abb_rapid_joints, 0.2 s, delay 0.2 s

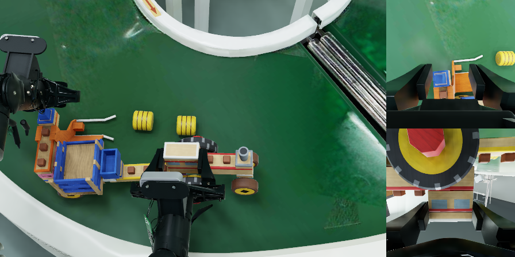R joints 69 123 -88 90 -59 -68, 366 113 150, 97 11 -20, -13 98 -11, 63. L joints 11 96 -90 -2 61 6, 419 379 192, 50 5 -86, 10 -100 0, 47. Camera 10 22 1019, 42 9 -90, 20 -98 0
T_ROB_R: MoveAbsJ [68.9,122.9,-88.4,89.5,-59.4,-68.5], vmax, fine, tool0;
T_ROB_R: g_MoveTo 63.0;
T_ROB_L: MoveAbsJ [10.6,96.3,-90.4,-2.3,60.9,6.5], vmax, fine, tool0;
T_ROB_L: g_MoveTo 46.5;

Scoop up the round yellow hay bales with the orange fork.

T_ROB_R: MoveAbsJ [71.1,127.8,-96.6,95.4,-67.3,-71.3], vmax, fine, tool0;
T_ROB_R: g_MoveTo 21.8;
T_ROB_L: g_MoveTo 47.3;
